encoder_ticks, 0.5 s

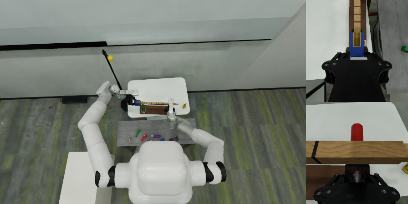R joints 32 25 -71 -79 76 8 -53, 501 -124 92, 70 -5 -71, -7 -100 0, 24. L joints -79 28 116 -42 -50 -11 -61, 525 169 196, -2 -51 -86, -100 7 -1, 30. Camera 37 14 1368, 38 0 -93, -4 -100 -2
2415,2329,1245,1147,2913,2137,1444,24,1149,2366,3371,1571,1480,1923,1353,30

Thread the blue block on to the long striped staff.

2415,2329,1245,1147,2913,2137,1444,0,1113,2374,3381,1518,1495,1974,1365,25
